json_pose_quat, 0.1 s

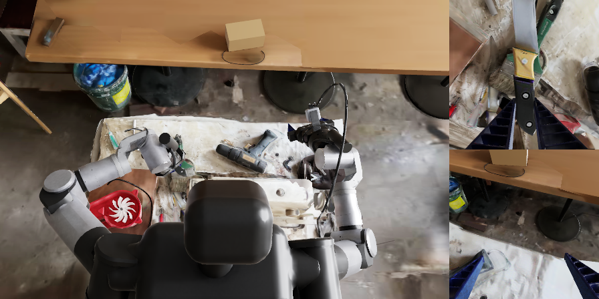R 530 -319 169, 77 22 -61, 29 -96 3, 103. L 362 148 133, 15 -11 -98, 63 -75 18, 25. Camera -27 -11 1427, 33 -1 -94, 0 -100 1
{"right": {"position": [0.530, -0.319, 0.169], "rotation": [0.053, -0.885, -0.138, -0.441], "gripper": 0.103}, "left": {"position": [0.362, 0.148, 0.133], "rotation": [0.078, 0.935, 0.343, 0.051], "gripper": 0.025}}

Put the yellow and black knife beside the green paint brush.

{"left": {"position": [0.393, 0.113, 0.104], "rotation": [0.080, 0.926, 0.363, 0.061], "gripper": 0.000}}
